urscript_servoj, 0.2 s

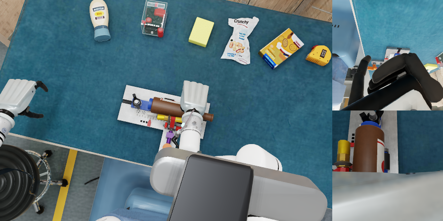R joints 88 -103 16 -87 11 80 -39, 442 -6 91, 2 50 -86, 100 -2 1, 0, tips -28 96 126, -33 110 128, -30 80 72, -46 83 67, -64 89 60. L joints 12 -47 -49 -113 72 23 12, 322 417 190, 6 -57 -82, 99 11 0, 71, tips 36 59 138, 39 144 136, 32 81 71, 49 85 65, 65 90 57. Camera 194 1 1125, 19 4 -98, 20 -98 0
servoj([1.5321, -1.8010, 0.2868, -1.5249, 0.1990, 1.3930, -0.6805]) # right
rq_move(255) # right
set_thumb([-0.028, 0.096, 0.126]) # right
set_index([-0.033, 0.110, 0.128]) # right
set_middle([-0.030, 0.080, 0.072]) # right
set_ring([-0.046, 0.083, 0.067]) # right
set_little([-0.064, 0.089, 0.060]) # right
servoj([0.2176, -0.8279, -0.8518, -1.9656, 1.2541, 0.4044, 0.2113]) # left
rq_move(65) # left
set_thumb([0.036, 0.059, 0.138]) # left
set_index([0.039, 0.144, 0.136]) # left
set_middle([0.032, 0.081, 0.071]) # left
set_ring([0.049, 0.085, 0.065]) # left
set_little([0.065, 0.090, 0.057]) # left

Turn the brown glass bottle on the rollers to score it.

servoj([1.5258, -1.8232, 0.2799, -1.5198, 0.1872, 1.4073, -0.6706]) # right
rq_move(54) # left
set_thumb([0.036, 0.060, 0.138]) # left
set_index([0.039, 0.143, 0.136]) # left
